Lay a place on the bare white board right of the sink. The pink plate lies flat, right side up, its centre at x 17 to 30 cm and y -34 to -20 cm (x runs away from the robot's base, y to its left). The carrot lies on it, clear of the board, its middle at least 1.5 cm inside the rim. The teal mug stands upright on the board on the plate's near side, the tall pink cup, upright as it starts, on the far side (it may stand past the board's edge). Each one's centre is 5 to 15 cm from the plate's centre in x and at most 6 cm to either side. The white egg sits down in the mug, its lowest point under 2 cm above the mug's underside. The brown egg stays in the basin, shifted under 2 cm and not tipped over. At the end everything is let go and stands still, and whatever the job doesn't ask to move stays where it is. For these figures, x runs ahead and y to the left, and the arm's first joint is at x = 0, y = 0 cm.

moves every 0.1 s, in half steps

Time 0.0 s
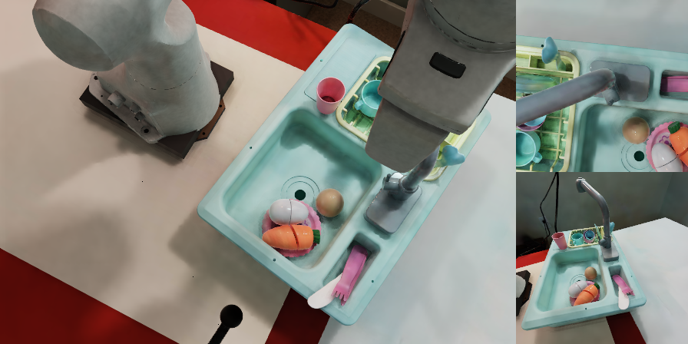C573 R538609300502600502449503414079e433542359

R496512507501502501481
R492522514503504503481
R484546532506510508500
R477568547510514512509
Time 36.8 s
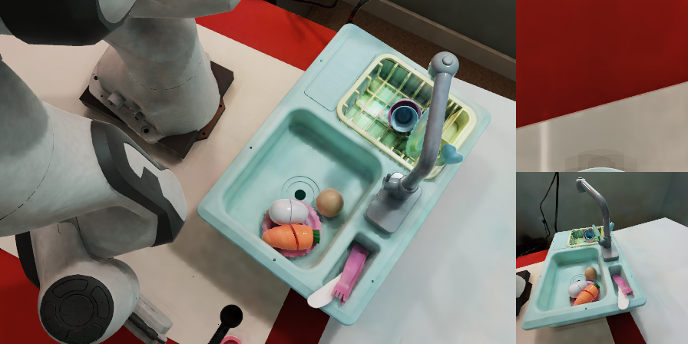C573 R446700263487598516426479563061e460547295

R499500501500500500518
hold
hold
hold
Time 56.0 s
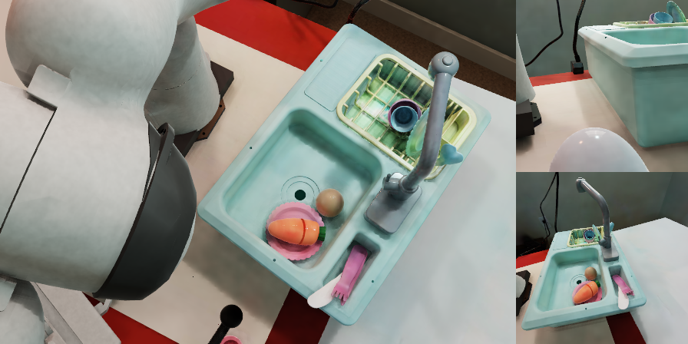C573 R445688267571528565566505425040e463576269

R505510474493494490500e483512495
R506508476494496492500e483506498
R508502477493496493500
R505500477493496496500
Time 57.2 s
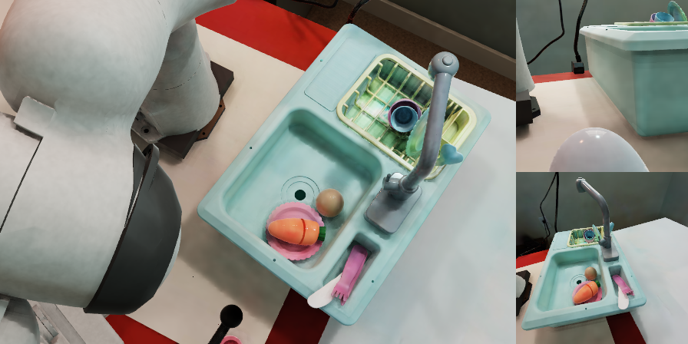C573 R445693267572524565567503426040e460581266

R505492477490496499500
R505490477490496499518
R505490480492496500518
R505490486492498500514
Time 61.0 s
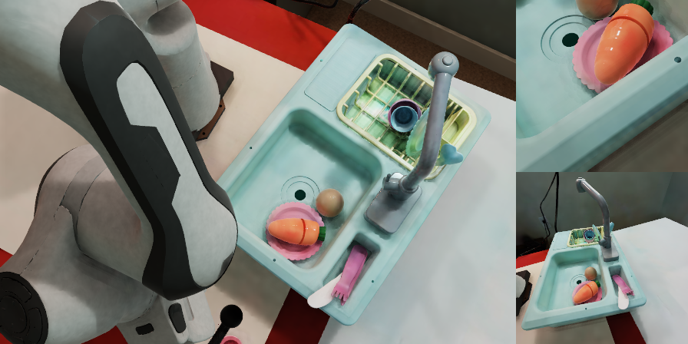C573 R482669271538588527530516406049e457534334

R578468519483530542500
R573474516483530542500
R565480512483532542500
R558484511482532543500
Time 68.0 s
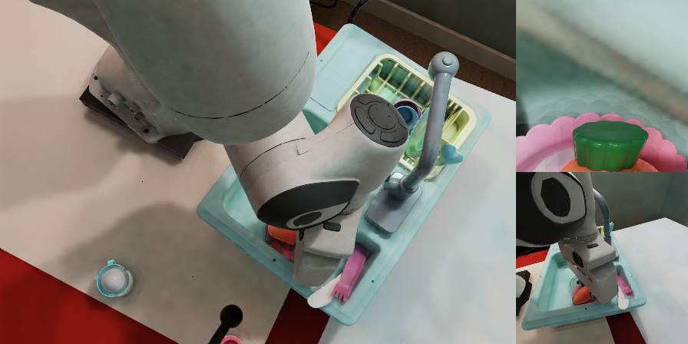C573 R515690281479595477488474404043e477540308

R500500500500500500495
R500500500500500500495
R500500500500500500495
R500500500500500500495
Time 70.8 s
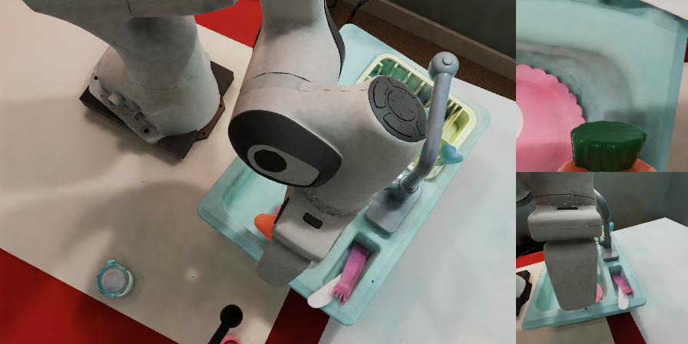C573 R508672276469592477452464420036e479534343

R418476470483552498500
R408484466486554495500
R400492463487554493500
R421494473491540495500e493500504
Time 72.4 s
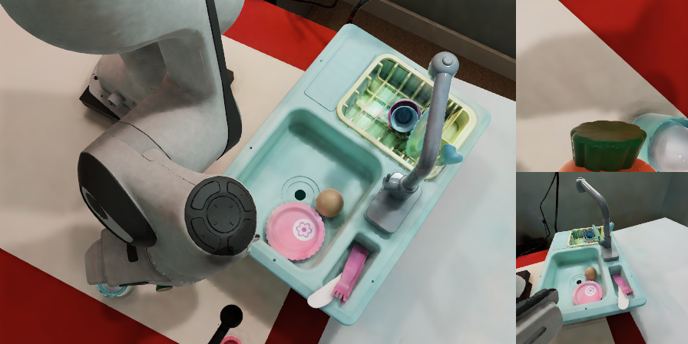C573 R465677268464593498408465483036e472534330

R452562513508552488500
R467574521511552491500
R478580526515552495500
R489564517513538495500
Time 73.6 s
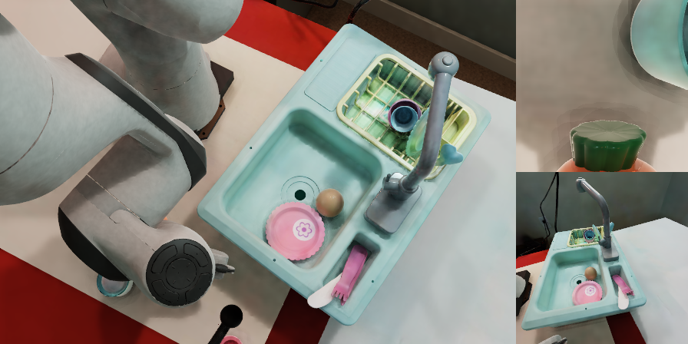C573 R459697278471593525408466520036e454543302

R503522494500504500500
R501522493
R503522491
R504518490
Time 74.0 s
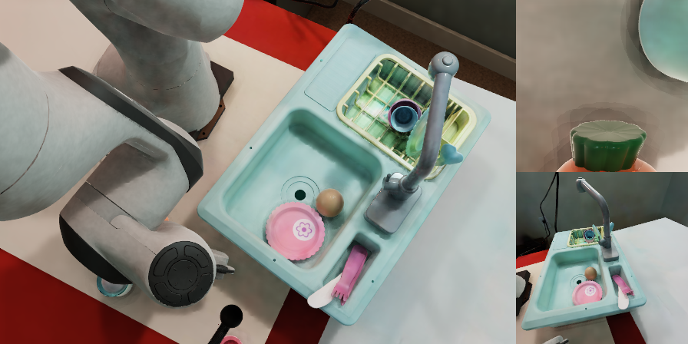C573 R459700279471592526409465521036e453545299

R504514490
R504510490
R504506490
R504502490
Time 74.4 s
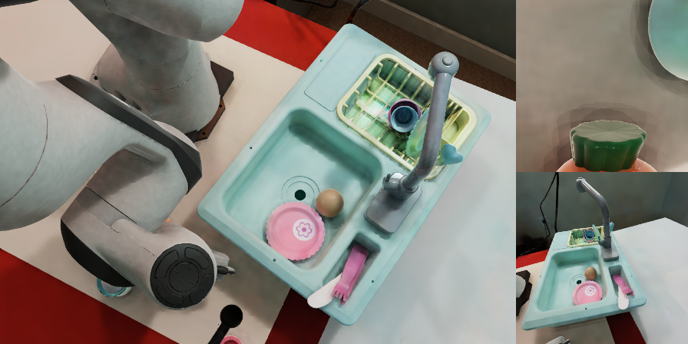C573 R459701279471592526409465521036e452547297

R504502490
R501500490499502499516
R503500491499500499516
R503500494499500499511
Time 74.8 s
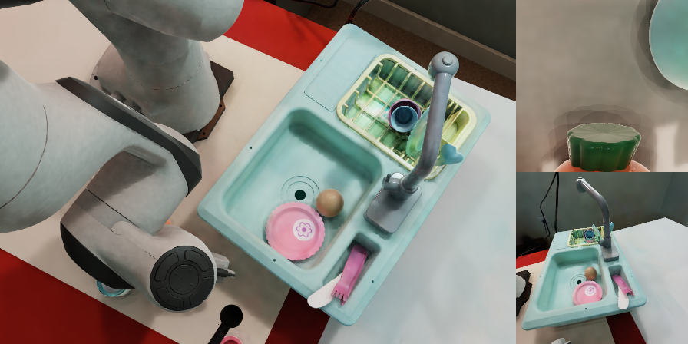C573 R459701277471592525409465522052e452547297

hold
hold
hold
hold
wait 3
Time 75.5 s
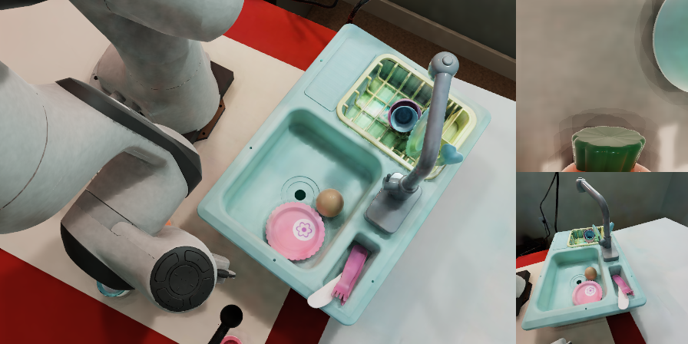C573 R459702277472593525409466522051e453547297

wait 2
R503494500
R504486498
R508474494
R510464493
R501446487501492499500
R491432486500484500500
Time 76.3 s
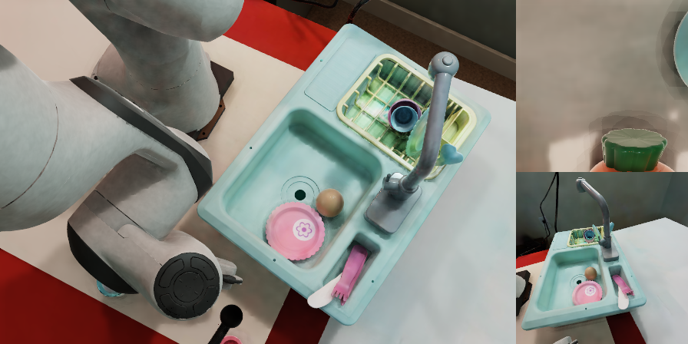C573 R463699275474593525408468522051e454545300

R476414488501468499500
R463402493500458500500
R459396497501450501495
R458396501501446501495
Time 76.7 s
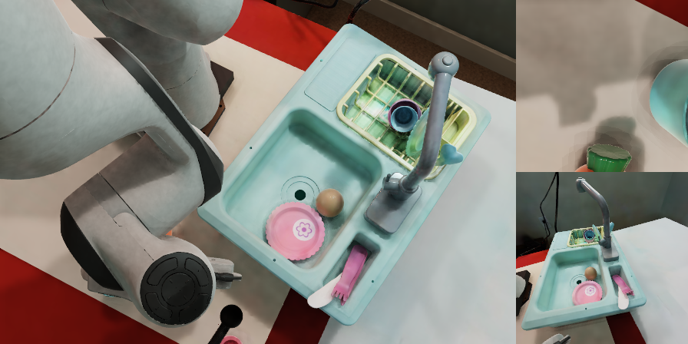C573 R461689270473594519404472505044e460539311

R466402507501444501495
R473408511504444501495
R486416515504442501495
R499420516504442501495
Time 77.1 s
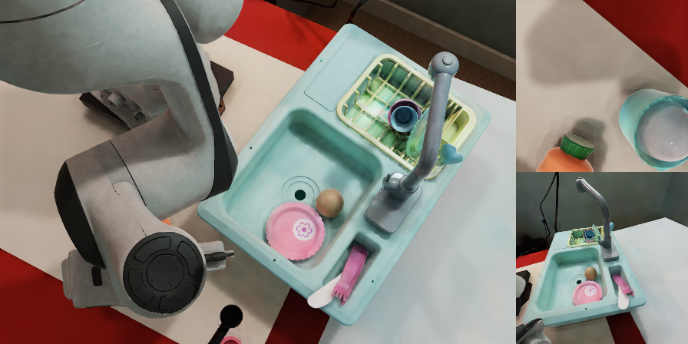C573 R460678268472595513406475479033e469534327

R513426518506442503496
R522432521509444503495
R530438523509444503500
R539444526510444501506
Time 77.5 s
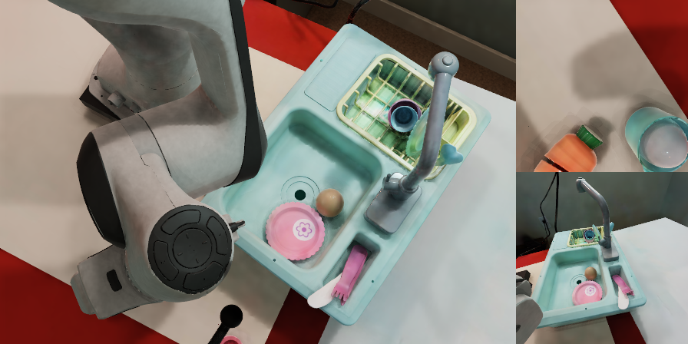C573 R465670268469595507415476453027e474533340

R546454527510444501500
R552460530511446502500
R558468529513446501500
R562472531513446501500e481506564
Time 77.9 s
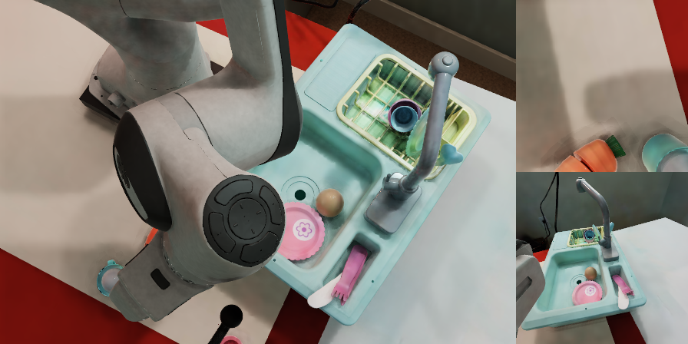C573 R474666269468595503429478433027e475534349

R565478533513446501500
R568482533513446501500
R569486535511446500500
R569488535511446500500
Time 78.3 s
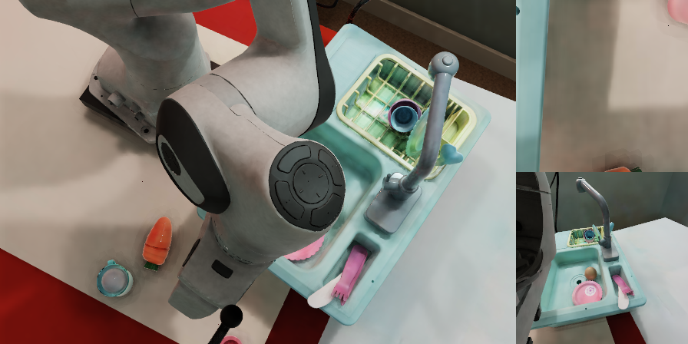C573 R487664273468595498452482414027e472534352

R570490536511446500500
R572490537511446500500
R573492539510446501500
R569494535508448500500
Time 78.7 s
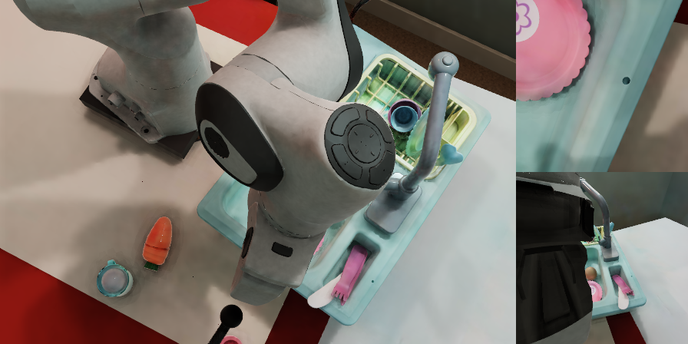C573 R499664277470595493476485404027e470534354

R550494528507460498500
R542496523507466498500
R535498519507470498500
R533500517506472497500
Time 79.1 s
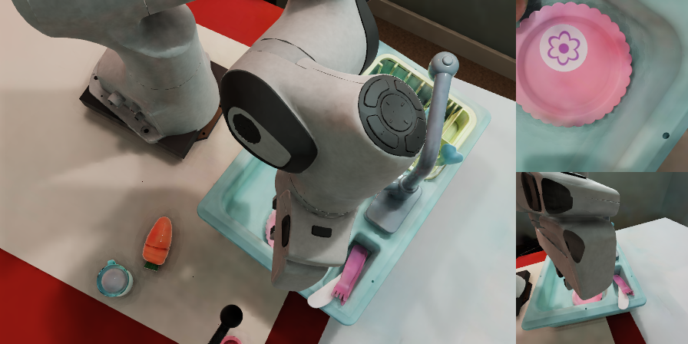C573 R506664281471595490493487401027e470534354

R532500516506476497500
R527502515506480497500
R517502511506486500500
R516504509506486500500
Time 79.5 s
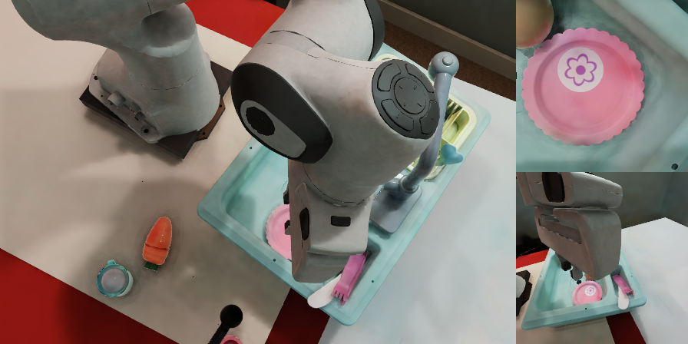C573 R510664282473595488501488401027e469534354

R516506509506486500500
R517506511504486498500
R517506511504486498500
R513506510504488498500e497498489
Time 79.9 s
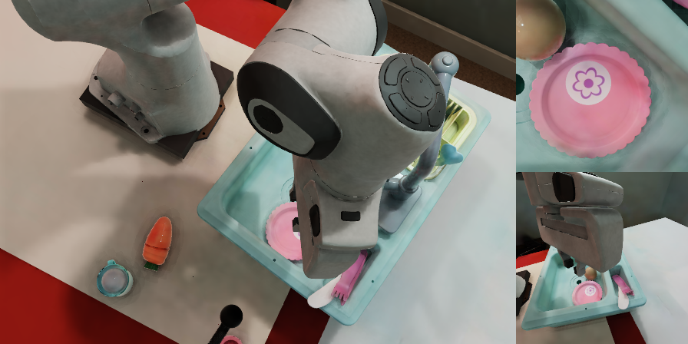C573 R513664283474596487506488401027e470534354

R507504507506492500500e497498489
R503502503506494500500
R499502499503496500500
hold
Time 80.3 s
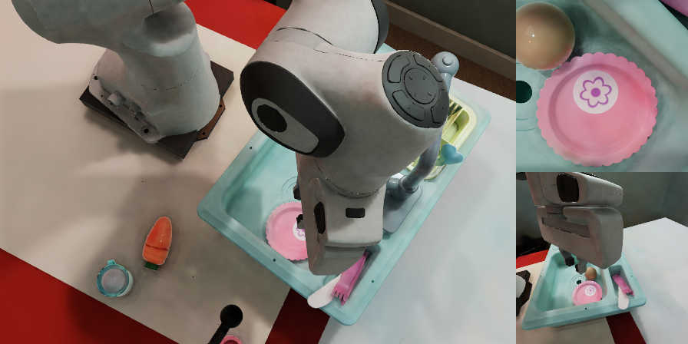C573 R514664284474596487507489401027e469534353

hold
hold
hold
hold
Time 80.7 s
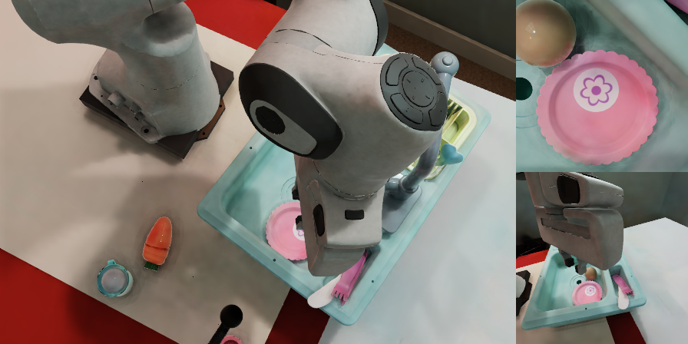C573 R513665284474596488509490401027e469534352

hold
hold
R503512503
R506524503501500501500
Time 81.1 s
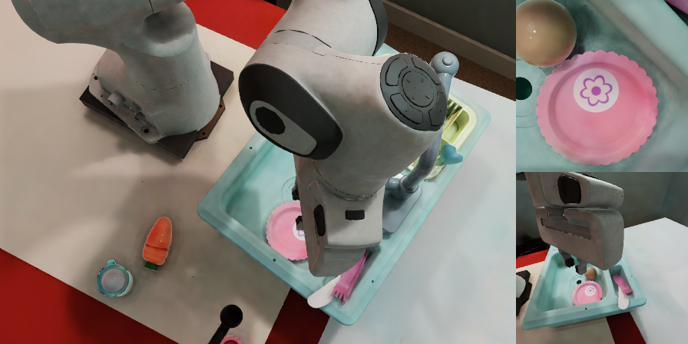C573 R513665284475596488510490401027e470534351

R510552510499500501500
R513576515
R510568515
R502568527498504496500
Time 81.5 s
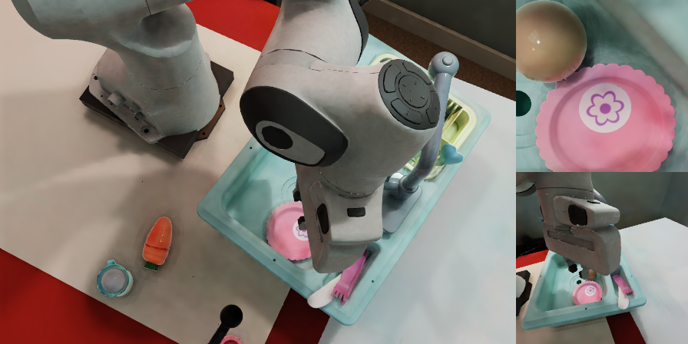C573 R514673285474596485513489402027e475533343

R495562534498504490500
R493554534494504489500
R487548534495504490500
R487542529497506492500
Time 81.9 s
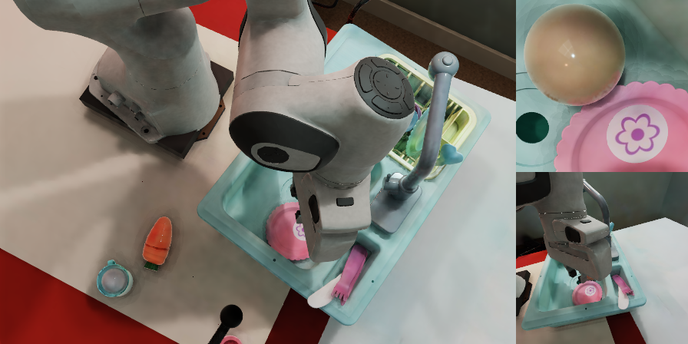C573 R514680289479596483515486402027e478534333

R489538520498508493500
R493534513500508494500
R497530509500508497500
R504524504500508497500
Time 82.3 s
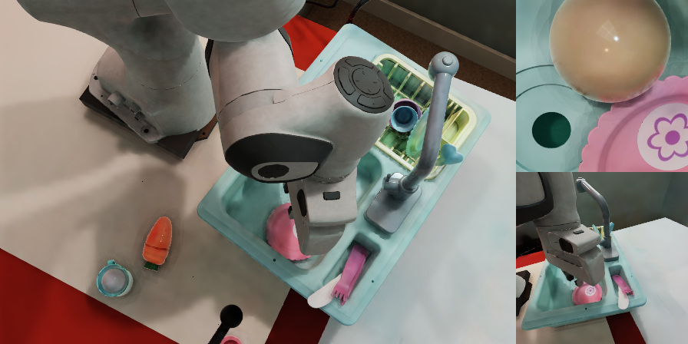C573 R512685291480596482514485402027e479535326

R506522500500508497500
R504520498500508500500
R501520496500508500500
R500522494499508501500
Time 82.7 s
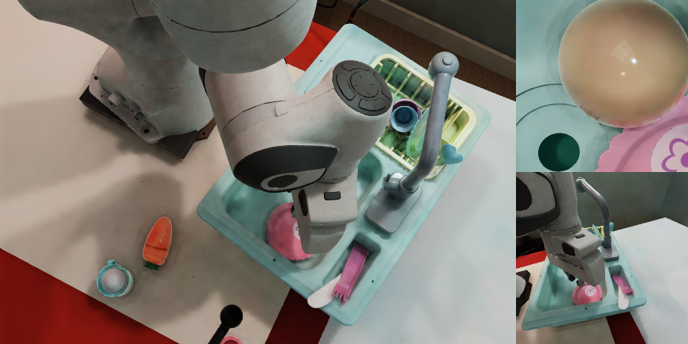C573 R513687292482597483514486402027e479537320

R496522493497508503500
R496522493497508503500
R496522493497506503500
R497518492497506503500
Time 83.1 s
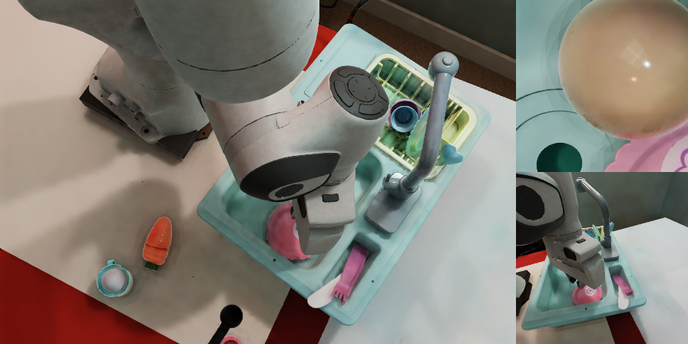C573 R513690292482597483514486402027e480538314

R497516492497506503500
R497512492497508503500
R497510492497506503500
R496508493497506503500
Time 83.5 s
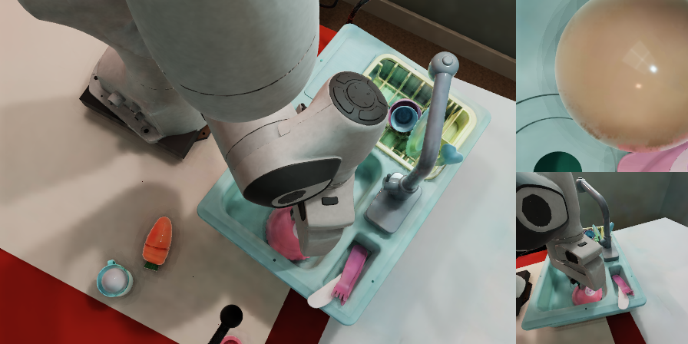C573 R513692292482597484514487402027e480540311

R496506493496506504500
R496504493494506503500
R496504493494506503500
R496502493494506503500
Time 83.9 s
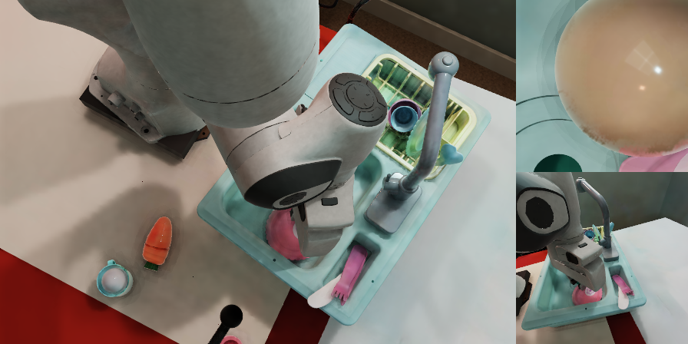C573 R513692292482597484513487402027e480540310

R496502493494506503500
R497500494496506502500
R500500497
hold
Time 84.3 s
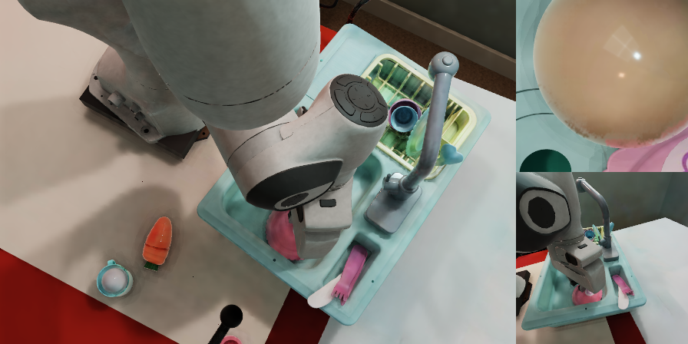C573 R513692291481597483511485402027e480540310

hold
hold
hold
hold
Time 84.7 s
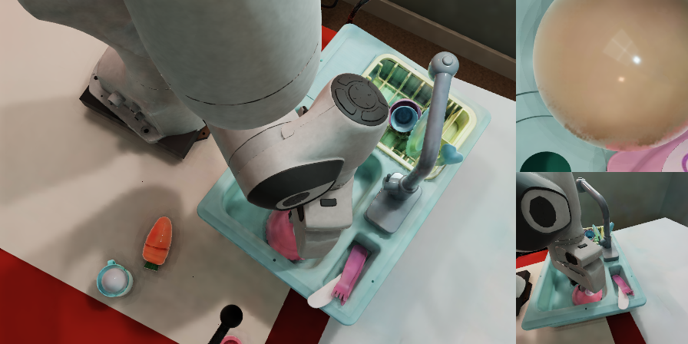C573 R513692291481597483511485402027e480540310

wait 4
R499502499
hold
hold
hold
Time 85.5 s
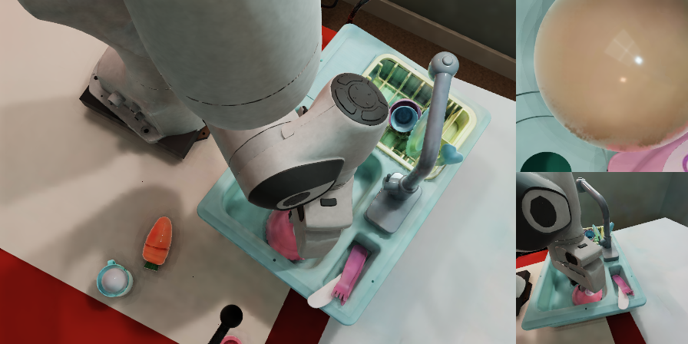C573 R513693291481597483511485402027e480540310

R499508499
R499510499
R499510499
R499510499
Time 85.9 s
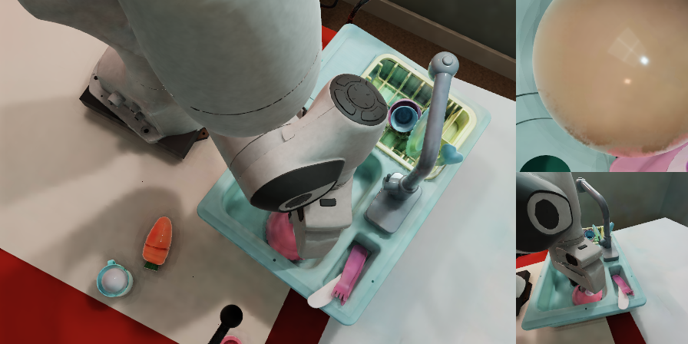C573 R513693291481597482511484402027e480541308

R497510497501500501495
R497508497501500501495
R497506497501500501495
R497504497
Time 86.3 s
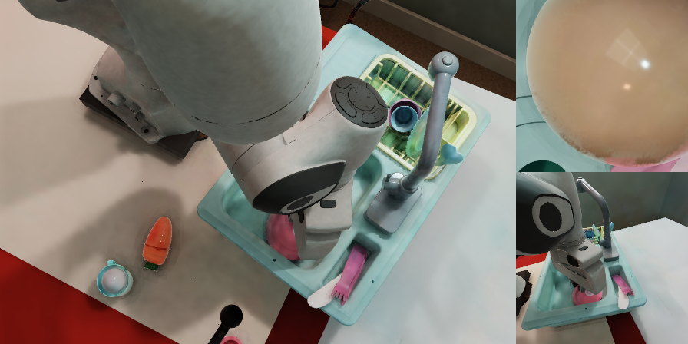C573 R513694291481597482511484402018e480542307

R497504500e500502494
R497504500
R497504500
R497506500501500501496
R497506500
R497506500
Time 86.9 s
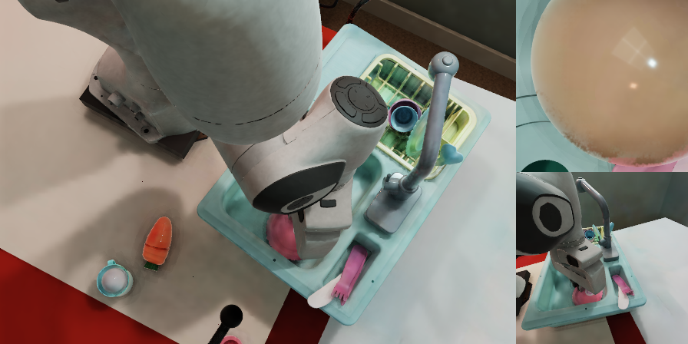C573 R513694291481596482511484402014e480542307

R497504497
R497504497
R497504497
R499502499501500499495
R499500499501500499495
R499500499501500499495
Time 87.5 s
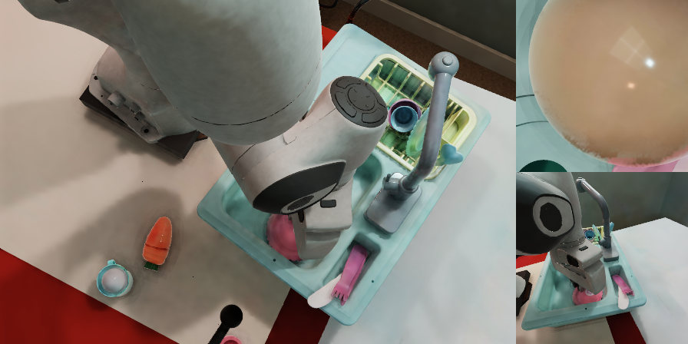C573 R513694291481596482511484402013e480542307

R499500499503500500508
hold
hold
hold
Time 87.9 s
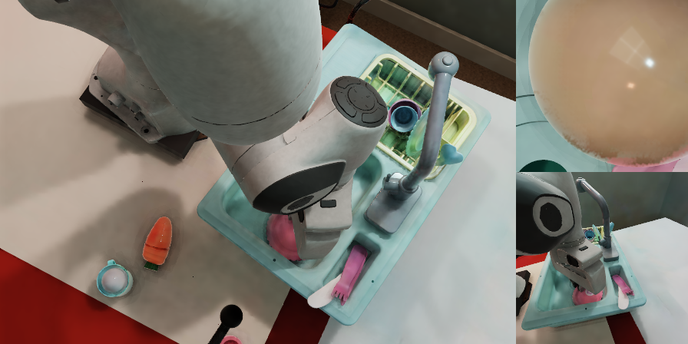C573 R513694291481596482511484402013e480542307

hold
R499498499
R500500500500500500500
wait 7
R500498500500500500504
R500494500
R500492500
R500488497
